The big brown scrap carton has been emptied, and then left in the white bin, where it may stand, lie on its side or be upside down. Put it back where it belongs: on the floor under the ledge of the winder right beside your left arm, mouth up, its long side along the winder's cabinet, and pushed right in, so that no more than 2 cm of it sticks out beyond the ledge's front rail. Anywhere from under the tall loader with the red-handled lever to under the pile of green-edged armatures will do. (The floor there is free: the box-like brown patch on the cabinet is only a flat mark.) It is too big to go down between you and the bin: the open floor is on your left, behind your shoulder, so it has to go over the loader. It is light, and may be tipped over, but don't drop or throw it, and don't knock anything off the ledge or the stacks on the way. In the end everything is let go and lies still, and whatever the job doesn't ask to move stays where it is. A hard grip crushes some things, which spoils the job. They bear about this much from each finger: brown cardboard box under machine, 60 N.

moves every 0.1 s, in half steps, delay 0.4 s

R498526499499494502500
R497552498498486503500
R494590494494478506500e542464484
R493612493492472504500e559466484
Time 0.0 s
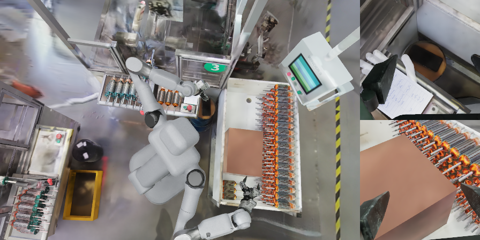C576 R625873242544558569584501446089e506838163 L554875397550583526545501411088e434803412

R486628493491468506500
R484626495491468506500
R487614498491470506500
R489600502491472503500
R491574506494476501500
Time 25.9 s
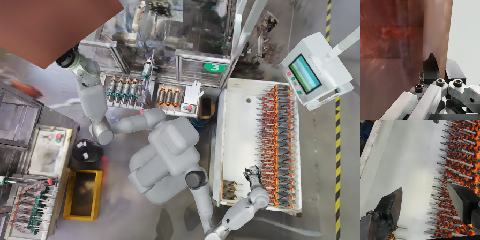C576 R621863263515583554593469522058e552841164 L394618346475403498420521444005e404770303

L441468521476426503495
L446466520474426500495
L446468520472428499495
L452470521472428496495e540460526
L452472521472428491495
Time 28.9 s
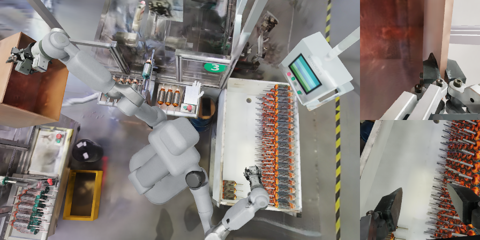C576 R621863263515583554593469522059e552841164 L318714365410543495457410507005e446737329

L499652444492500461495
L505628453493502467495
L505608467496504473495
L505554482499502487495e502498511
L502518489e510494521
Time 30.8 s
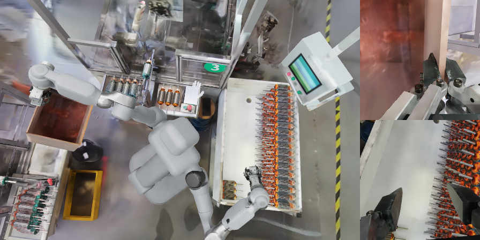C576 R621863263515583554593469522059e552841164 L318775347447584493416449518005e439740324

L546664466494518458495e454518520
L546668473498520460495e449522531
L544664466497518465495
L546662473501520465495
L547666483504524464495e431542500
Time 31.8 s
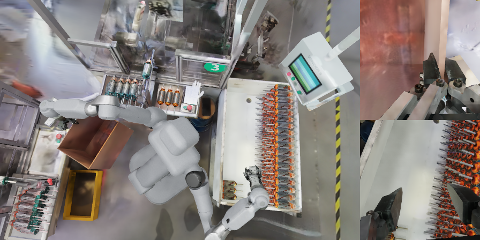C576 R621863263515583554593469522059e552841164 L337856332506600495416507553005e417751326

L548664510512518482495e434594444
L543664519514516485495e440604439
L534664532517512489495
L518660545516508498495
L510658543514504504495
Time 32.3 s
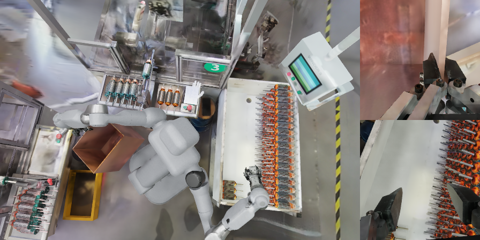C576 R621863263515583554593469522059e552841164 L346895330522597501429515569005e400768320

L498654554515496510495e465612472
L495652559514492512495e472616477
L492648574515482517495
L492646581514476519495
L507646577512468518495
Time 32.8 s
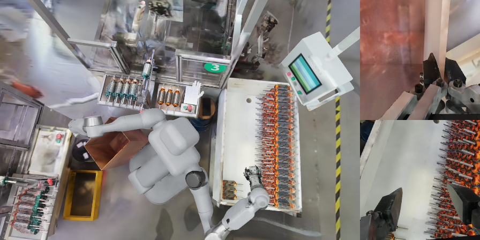C576 R621863263515583554593469522059e552841164 L348935339522597512435505576005e388794312

L517646573510460518495
L534640568507448514495e502616511
L551636565506442509495e509622515
L571620556503436502495
L581606551505430496495
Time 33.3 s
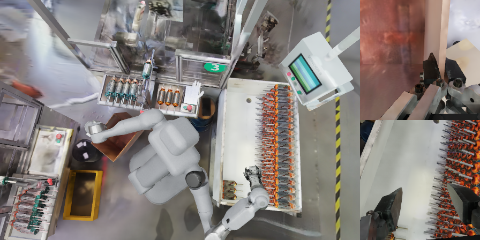C576 R621863263515583554593469522059e552841164 L342971355498597525421483559005e384822309

L586584540508428488495
L591570536511426483495e541594489
L591558526512426482495e541578489
L594552521510430481495
L603548515508430477495
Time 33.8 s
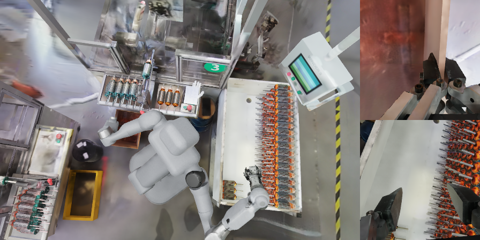C576 R621863263515583554593469522059e552841164 L353999365477595519403476504005e389850308

L608546521508430477495e548564493
L615542533508432477495e539556509
L618538532504434476495
L627536536501432472495
L627532550501432472495e542554527
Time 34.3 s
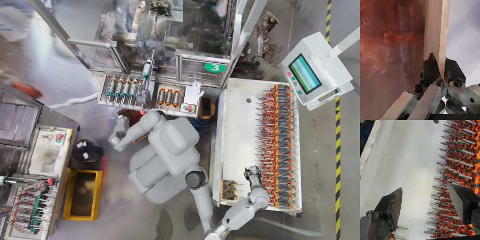C576 R621863263515583554593469522059e552841164 L374999365481598510420491440005e401871302

L612526569498444474495e519542555
L594520572493460478495
L565526565494476487495
L543532559498488492495e509526566
L515530539e495508552
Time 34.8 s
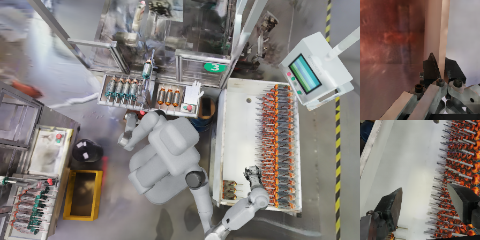C576 R621863263515583554593469522059e552841164 L402999370499600502470502405005e412885306

L499526516504502501495
L501516503
L506504509
L511498519
L510496521
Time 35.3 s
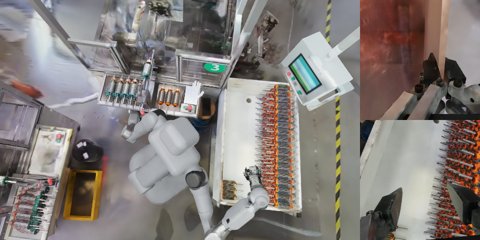C576 R621863263515583554593469522059e552841164 L413999380507600498486499401005e415891319

L508496517
L505498511
L503498507
L502498504
hold
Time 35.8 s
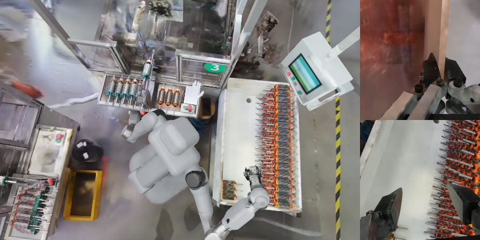C576 R621863263515583554593469522059e552841164 L413999379507600499485500401005e415892320

hold
hold
hold
L498500499500500500530
L498500499500500500530
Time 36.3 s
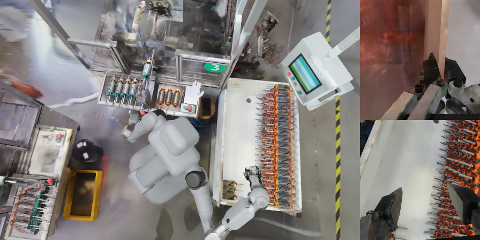C576 R621863263515583554593469522059e552841164 L414999380508600499485501401005e416892320

L498502496499500502525
L499502497497500501509
L501502496
hold
L501502496
L501502496
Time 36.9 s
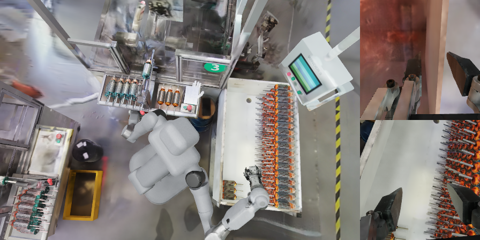C576 R621863263515583554593469522059e552841164 L413999381508600500485501401033e415892320

L501482496508500498518
L499460497516500498518
L493434493523500498513
L494416501528500497500e444422425
L492420473528500497500e441406423
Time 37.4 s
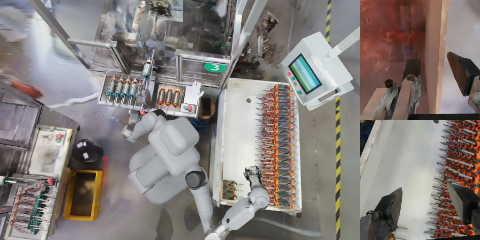C576 R621863263515583554593469522059e552841164 L414999381508600500485501401037e415890319

L487434439526504498500
L492460421516502498500
L490476429508502498500e473436465
L498486470506502499500e471458497
L494496484
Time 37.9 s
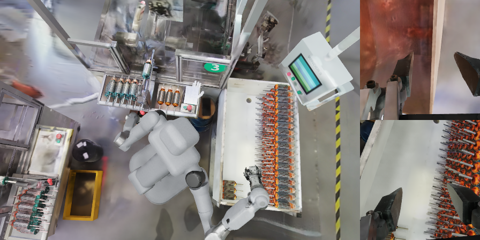C576 R621863263515583554593469522059e552841164 L413999380510597520486521403051e407878303

L503498502
L501498506
L499498504
hold
hold
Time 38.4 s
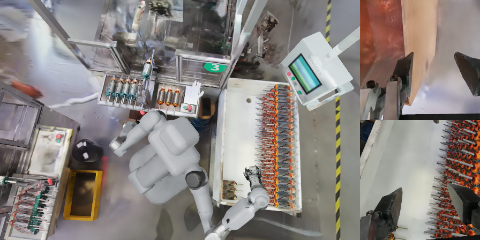C576 R621863263515583554593469522059e552841164 L411999366511596527485529405051e403866293

hold
hold
hold
hold
hold
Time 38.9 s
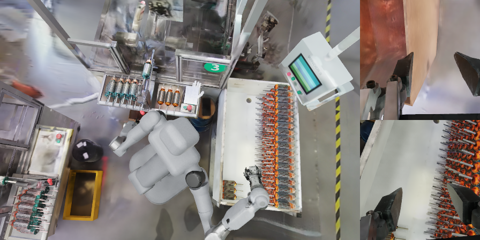C576 R621863263515583554593469522059e552841164 L411999366512595528485529406051e403866294

hold
hold
hold
hold
hold
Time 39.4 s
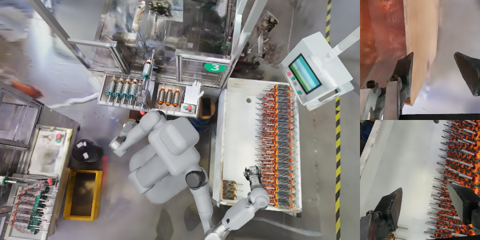C576 R621863263515583554593469522059e552841164 L411999366512595528485529406051e403866294

hold
hold
hold
hold
hold
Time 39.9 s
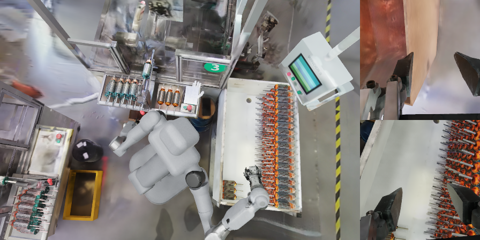C576 R621863263515583554593469522059e552841164 L411999366511595528485529406051e403866294

done
